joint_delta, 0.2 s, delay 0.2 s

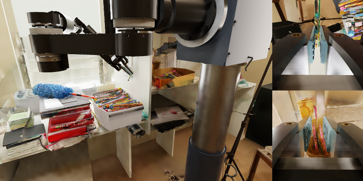R joints -7 49 -109 13 77 93, 636 -259 392, 93 -15 -33, -19 -98 -9, 17. L joints 0 53 -62 47 -94 8, 402 153 334, -35 -59 -73, 43 58 -69, 6. Camera -302 599 517, 78 -54 -33, -57 -82 0

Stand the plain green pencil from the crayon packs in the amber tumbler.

R574526473712491558499 L500500500500500500496
